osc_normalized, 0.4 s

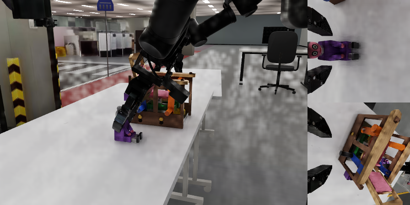R 438 -219 109, 14 69 -71, 90 21 38, 63. L 474 169 44, 47 -1 -88, -1 100 -1, 68. Camera 174 842 318, 27 -92 -27, -96 -28 0

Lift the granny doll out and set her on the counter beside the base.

[0.000, 0.000, 0.000, 0.000, 0.000, 0.000, -0.31, -0.117, 0.001, 0.202, 0.000, 0.000, 0.000, -0.42]
